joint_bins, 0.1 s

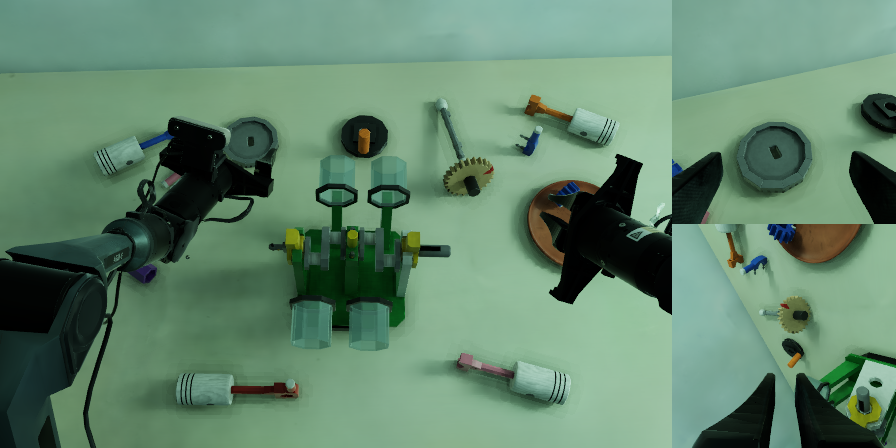R joints 3 75 -44 33 22 83, 347 -243 206, 70 24 -67, -70 37 -60, 16. L joints -12 126 -63 15 -30 -9, 527 158 76, 83 -31 -45, -35 -94 0, 99. Camera 18 12 855, 44 0 -90, -2 -100 -1

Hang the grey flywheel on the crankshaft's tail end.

122 135 125 128 131 133 40 129 137 117 132 131 124 255
